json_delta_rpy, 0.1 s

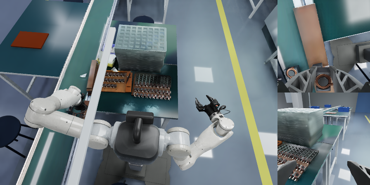R 355 -410 259, 90 35 -26, 36 -93 -1, 82. L 255 455 79, 0 -1 -100, -22 -97 1, 21. Camera -195 -9 1243, 49 3 -87, 9 -100 2

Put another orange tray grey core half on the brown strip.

{"left": {"position": {"x": -17.2, "y": 3.3, "z": -1.5}, "rotation": {"roll": -0.1, "pitch": 0.2, "yaw": 3.3}, "grip": 0.12}}
